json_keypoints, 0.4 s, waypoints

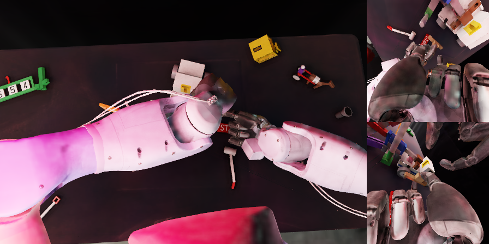R 434 -97 79, 41 90 -12, 4 12 99, 22, tips -50 -73 198, -47 -104 198, -28 -75 101, -8 -76 93, 11 -84 84. L 428 -77 151, 3 8 -100, 88 -48 -1, 33, tips -49 74 196, -47 116 195, -28 79 97, -7 80 91, 12 87 82. Camera 240 24 946, 20 -2 -98, -11 -99 0
{"right": {"points": [384.7, -205.1, 93.5, 433.0, -99.0, 58.0, 434.5, -94.1, 99.3], "thumb": [-49.9, -73.5, 197.8], "index": [-46.7, -103.6, 198.1], "middle": [-28.2, -74.6, 100.9], "ring": [-8.3, -75.7, 92.6], "little": [11.3, -83.9, 83.7]}, "left": {"points": [423.8, -87.2, 270.3, 451.1, -89.8, 150.5, 404.4, -64.5, 151.1], "thumb": [-49.5, 73.8, 196.0], "index": [-47.4, 116.2, 194.9], "middle": [-27.6, 78.8, 96.6], "ring": [-6.9, 80.2, 90.7], "little": [12.4, 86.7, 82.2]}}

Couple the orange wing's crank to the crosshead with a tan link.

{"right": {"points": [370.0, -200.3, 89.1, 425.3, -95.0, 69.9, 426.8, -94.0, 89.8]}, "left": {"points": [421.6, -99.6, 260.0, 451.2, -101.4, 140.5, 402.2, -74.8, 141.0], "thumb": [-49.4, 74.0, 196.0], "index": [-47.3, 116.0, 194.9], "middle": [-27.8, 78.9, 96.4], "ring": [-6.9, 80.1, 90.8]}}
